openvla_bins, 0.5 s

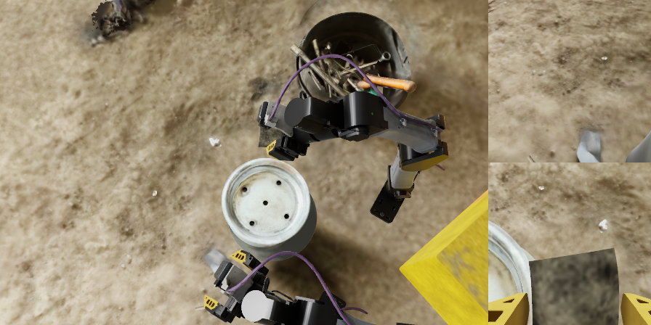R 67 -58 1122, -63 10 77, 23 -92 31, 51. L -48 255 1095, -72 -28 64, 54 -80 26, 93. Camera 1438, 0 -30 -95

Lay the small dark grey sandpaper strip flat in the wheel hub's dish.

111 200 125 129 120 64 121 128 128 128 128 128 128 255
